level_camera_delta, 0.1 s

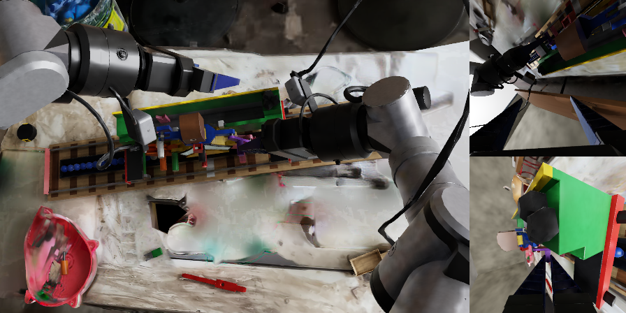R -114 776 235, -86 49 14, 50 87 6, 11. L -143 630 314, 59 78 18, -74 44 52, 102. Camera 855, -16 95 27, 99 17 0

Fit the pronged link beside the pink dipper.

R500499504500501500489 L500500500500500500501
